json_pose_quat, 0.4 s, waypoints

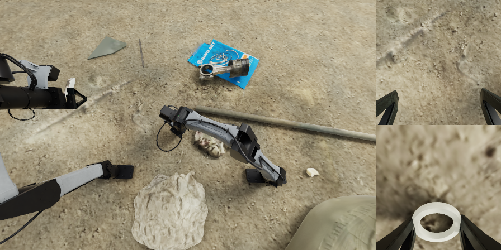R 241 56 18, 6 10 -99, 83 -56 0, 52. L 272 449 314, 48 1 -88, 0 -100 -1, 98. Camera 51 0 722, 30 2 -96, 2 -100 -1
{"right": {"position": [0.241, 0.056, 0.018], "rotation": [0.028, -0.883, -0.467, -0.049], "gripper": 0.052}, "left": {"position": [0.272, 0.449, 0.314], "rotation": [0.005, -0.969, -0.001, -0.247], "gripper": 0.098}}

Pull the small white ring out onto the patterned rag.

{"right": {"gripper": 0.074}, "left": {"position": [0.272, 0.448, 0.314]}}
